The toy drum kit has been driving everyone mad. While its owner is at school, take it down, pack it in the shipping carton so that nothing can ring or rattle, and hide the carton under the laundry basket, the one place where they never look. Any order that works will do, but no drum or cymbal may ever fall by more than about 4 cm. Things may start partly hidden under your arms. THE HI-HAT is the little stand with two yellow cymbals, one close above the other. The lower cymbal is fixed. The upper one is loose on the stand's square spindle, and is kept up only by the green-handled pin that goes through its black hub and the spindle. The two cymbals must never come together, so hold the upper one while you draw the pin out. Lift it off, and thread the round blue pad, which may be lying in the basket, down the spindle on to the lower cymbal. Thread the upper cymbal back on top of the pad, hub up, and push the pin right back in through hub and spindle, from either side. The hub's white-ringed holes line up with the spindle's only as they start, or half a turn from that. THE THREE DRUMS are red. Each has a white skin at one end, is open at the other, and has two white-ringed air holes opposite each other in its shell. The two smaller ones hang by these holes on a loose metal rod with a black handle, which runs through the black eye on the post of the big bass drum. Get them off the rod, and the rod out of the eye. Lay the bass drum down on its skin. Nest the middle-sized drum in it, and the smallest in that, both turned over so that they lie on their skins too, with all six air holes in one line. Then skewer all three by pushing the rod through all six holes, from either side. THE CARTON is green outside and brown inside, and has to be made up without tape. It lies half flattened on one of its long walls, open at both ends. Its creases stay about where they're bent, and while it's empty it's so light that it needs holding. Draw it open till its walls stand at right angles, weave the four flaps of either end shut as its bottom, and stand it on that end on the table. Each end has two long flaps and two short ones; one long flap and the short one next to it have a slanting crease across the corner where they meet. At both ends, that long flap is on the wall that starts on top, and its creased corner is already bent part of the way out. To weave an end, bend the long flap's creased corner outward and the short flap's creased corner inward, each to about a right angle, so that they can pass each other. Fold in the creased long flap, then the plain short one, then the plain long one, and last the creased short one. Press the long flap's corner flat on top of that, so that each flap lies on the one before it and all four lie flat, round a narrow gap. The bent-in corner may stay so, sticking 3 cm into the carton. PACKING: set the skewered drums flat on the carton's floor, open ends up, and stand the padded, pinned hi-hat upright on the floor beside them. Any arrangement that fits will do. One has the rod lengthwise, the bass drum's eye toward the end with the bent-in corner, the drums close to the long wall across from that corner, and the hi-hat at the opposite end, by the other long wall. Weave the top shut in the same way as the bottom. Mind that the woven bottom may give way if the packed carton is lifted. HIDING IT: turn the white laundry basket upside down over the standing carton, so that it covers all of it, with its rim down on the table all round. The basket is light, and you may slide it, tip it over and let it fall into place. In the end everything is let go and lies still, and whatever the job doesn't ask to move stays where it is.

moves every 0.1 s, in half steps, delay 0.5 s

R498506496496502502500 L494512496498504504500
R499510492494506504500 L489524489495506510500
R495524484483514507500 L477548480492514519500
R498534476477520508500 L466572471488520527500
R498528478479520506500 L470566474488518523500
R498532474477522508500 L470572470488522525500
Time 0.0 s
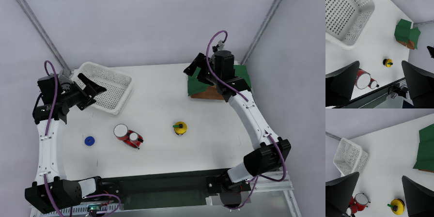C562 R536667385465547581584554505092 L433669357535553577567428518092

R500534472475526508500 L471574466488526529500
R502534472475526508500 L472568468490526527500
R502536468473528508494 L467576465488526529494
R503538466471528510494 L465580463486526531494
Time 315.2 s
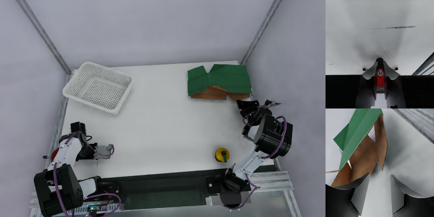C562 R613728380510526596561574473045 L402740305495600498505498400014

L494502504
L494500504500500500490
L496500504500500498490
L496500504
L498498504500500496490
L500498506
L499498508500498494490
L501498508500498494490
L499498508
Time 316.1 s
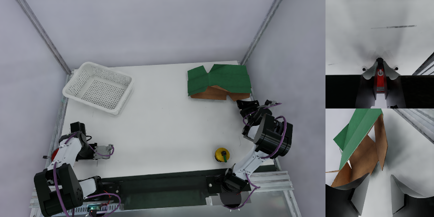C562 R613728380510526596561574473045 L401740305495600497504498400014

L500498506
L498498506
L498498506
L496498506
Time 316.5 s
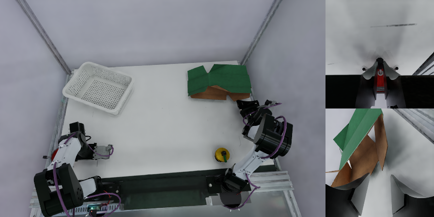C562 R613728380510526596561574473045 L401740305495600498504498400014

L494498504
L494498504
L494500504
L494500504
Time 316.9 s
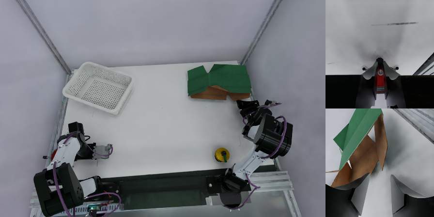C562 R613728380510526596561574473045 L400740305496600498504498400014

L494500506
L494500506
L496500506
L496500504
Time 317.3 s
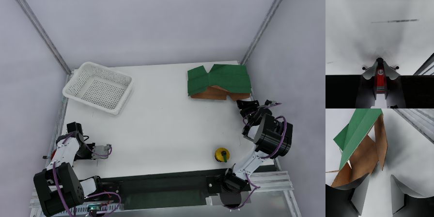C562 R613728380510526596561574473045 L400739305496600498504498400014

L498500504
L498500504
L500500506
L500500506
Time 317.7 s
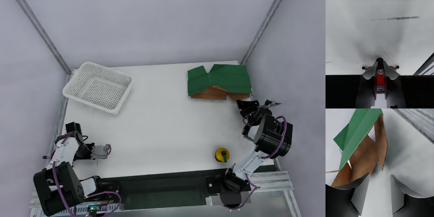C562 R613728380510526596561574473045 L399739305497600498504498400014

L500500506
L500500506
L500500506
L496500506
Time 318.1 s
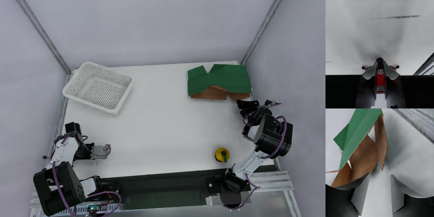C562 R613728380510526596561574473045 L398739305497600498504498400013

L494500506
L490500505
L486500505
L482500505
L480500504
L480500504
L480500504
L484500505
L486500505
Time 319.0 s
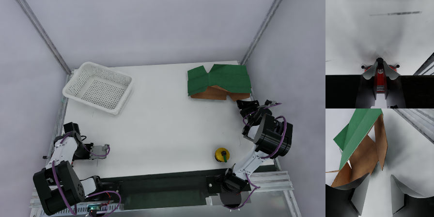C562 R613728380510526596561574473045 L397739305497600498504498400013

L491500509500494500490
L493500514500488500490
L492500521500476500490
L490500529500466500490
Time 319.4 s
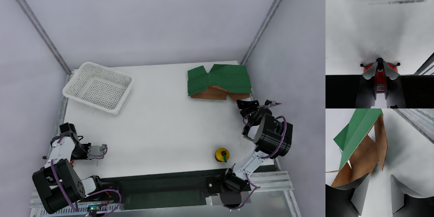C562 R613728380510526596561574473045 L394739305497600498505498400014

L489498535500456500490
L489498537502450500490
L491498539502448500490
L491498539504446502490
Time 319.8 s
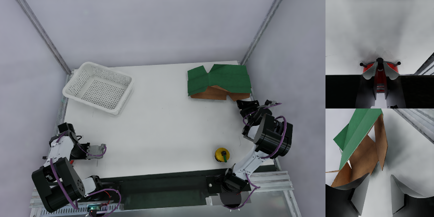C562 R613728380510526596561574473045 L394739305498600497506498400014

L491498541504448502490
L491498539504452502490
L491498535504460500490
L491496533506464500490
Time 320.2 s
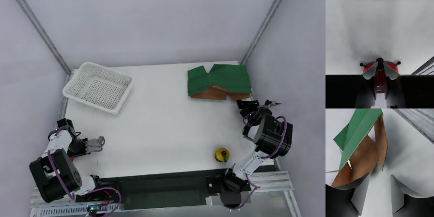C562 R613728380510526596561574473045 L392739308499600495524496403014

L490496531506466502490
L489496533506466502490
L487496533506468500490
L488496531506472500490
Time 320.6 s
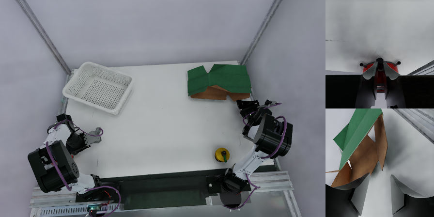C562 R613728380510526596561574473045 L390739312499600494545495411014

L492496527506480500490
L494496522506486502490
L494496520506490502490
L494496520506490500490
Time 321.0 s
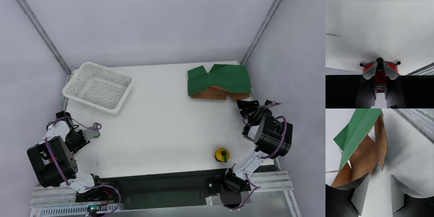C562 R613728380510526596561574473045 L389739314500600494557495418013

L494496520506492500490
L494496520506492500490
L494496520506492500490
L494496520506492500490
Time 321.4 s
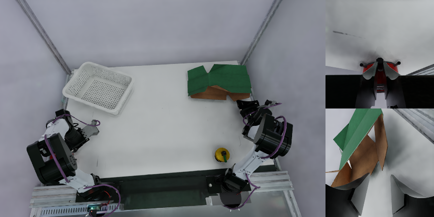C562 R613728380510526596561574473045 L389739315500600494562495422013

L494496520506492500490
L494496520506492500490
L494496520506492500490
L495496518504494502490
L495496514
L495498508
L496498506
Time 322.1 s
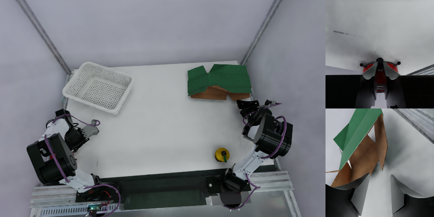C562 R613728380510526596561574473045 L389739316500600494563495422014

L496498506
L496498506
L496498506
L496498506
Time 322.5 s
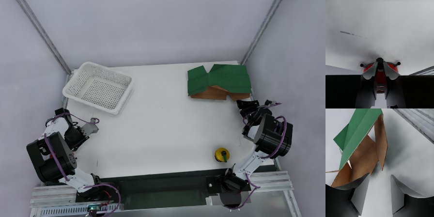C562 R613728380510526596561574473045 L389739317501600495565496424013

L496498504
L496498504
L494498504
L494498502
L494498502
L496498502
R499504508500500502500 L496498502502502502514
R501508516502500506500 L496498502502502502509
R501514534501500508500 L496498502502502502517
R504518550501500510500 L498498498500502502508
R504512556503500508500 L500496496498502500510
R500506554504500504500 L500494494498502500505
R501502538 L500472494
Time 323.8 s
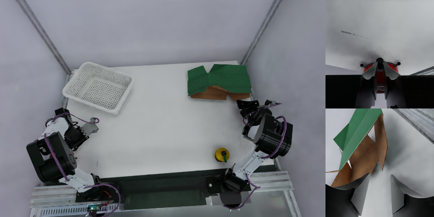C562 R613728380510527596561574473045 L388739318500600496566497425018

R502500526 L502452494
R503500516 L510426499500500498500
R503500512 L522408496500500496500
R501502510 L529412492500500494500
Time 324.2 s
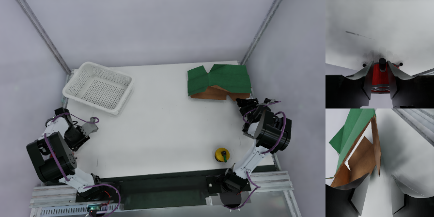C562 R614731386509527596558576473045 L388739319500600497566498425032

R501502510 L548420498505496490500
R499504510 L568432501505494484500
R499502510 L580438506505492482500
R499504510 L585438515510490481495
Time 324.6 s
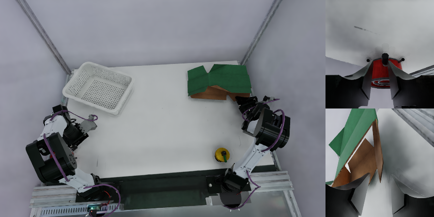C562 R614731389509527596559577473045 L387734321499600499566500425034

R499502510 L587440519513488481495
R501502510 L591442519516488479495
R501502510 L569456509511490483500
R499502510 L569456511511488483489
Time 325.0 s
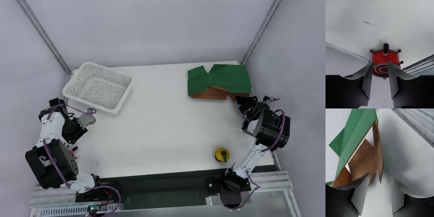C562 R614731389509527596559577473045 L391723324502600504566502425034

R499502510 L571454517513488481489
R499502508 L582448524515488481492
R499502508 L569454519513490483500
R499502508 L567452519515488483491
